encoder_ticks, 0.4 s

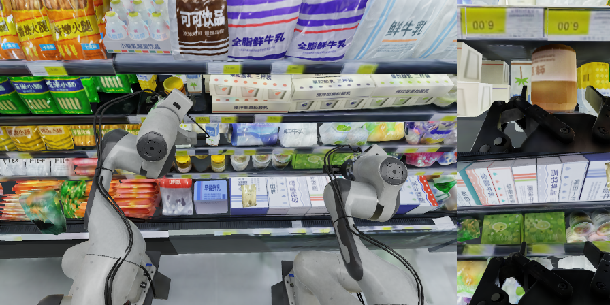R joints -4 -63 -6 -161 -4 127 -9, 350 -425 605, 48 -1 -88, -3 100 -2, 87. L joints 18 -52 -36 -138 -8 155 -24, 476 187 821, 90 9 -43, -10 100 -1, 88. Camera -134 -28 1462, 52 2 -85, 7 -100 2
2004,1334,1978,213,2004,3498,1942,87,2253,1454,1641,475,1957,3808,1774,88

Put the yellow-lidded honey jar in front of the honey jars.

2004,1334,1978,213,2004,3498,1942,87,2270,1469,1632,490,1958,3824,1783,88
